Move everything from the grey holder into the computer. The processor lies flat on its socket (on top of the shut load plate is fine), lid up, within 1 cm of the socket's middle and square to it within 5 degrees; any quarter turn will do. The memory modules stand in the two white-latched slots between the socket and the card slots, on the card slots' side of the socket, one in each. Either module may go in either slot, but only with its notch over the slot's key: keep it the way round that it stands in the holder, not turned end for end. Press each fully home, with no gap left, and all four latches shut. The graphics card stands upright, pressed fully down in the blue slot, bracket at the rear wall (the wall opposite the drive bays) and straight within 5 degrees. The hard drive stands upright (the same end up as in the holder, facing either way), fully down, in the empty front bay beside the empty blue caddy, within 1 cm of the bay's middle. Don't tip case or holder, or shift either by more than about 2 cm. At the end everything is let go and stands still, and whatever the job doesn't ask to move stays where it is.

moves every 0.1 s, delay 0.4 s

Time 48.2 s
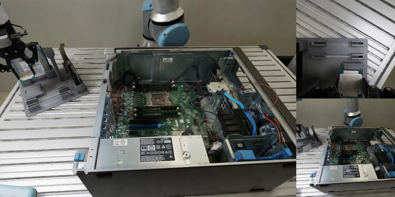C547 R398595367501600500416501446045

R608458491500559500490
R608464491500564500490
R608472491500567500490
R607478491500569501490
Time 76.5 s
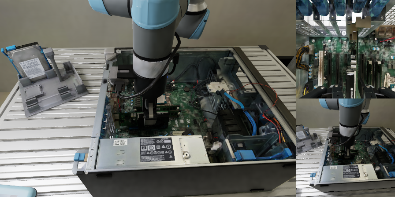C547 R500603326497600499493501600032

R499483498
R499463499
R498446499
R488426506
R478411512500499500500
R457413525500496500508
R440419535500494500508
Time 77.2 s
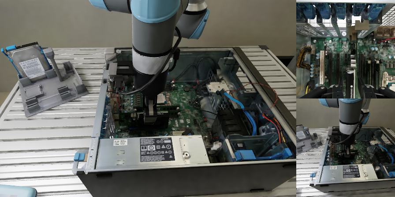C547 R500597325497600499493501600032

R423437546500490500513
R412452553501488499513
R405468557501485499506
R401479560501483499505
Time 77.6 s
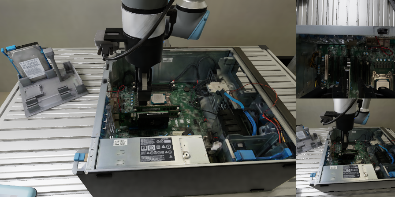C547 R495580328497600499492501600032

R399488561501481499500
R397494562501480499500
R397500563501479499500
R396503563501479499500
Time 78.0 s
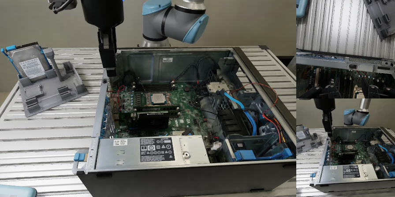C547 R471566341498600499481500598045

R396507563500480499500
R395509563500481499500
R395512562500483499500
R395514562500485499500
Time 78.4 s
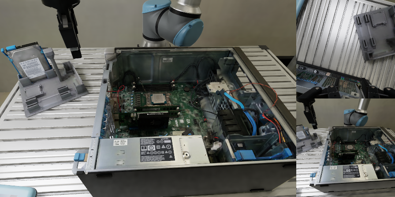C547 R450565354499600500467500594045

R397516561500488499500
R399517560500491500500
R411520553500494500500
R422523547500496500500
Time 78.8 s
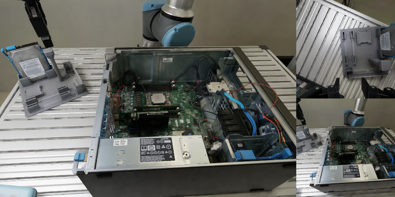C547 R425567368499600500452500588045

R445525533
R465526522
R480521512
R490515506
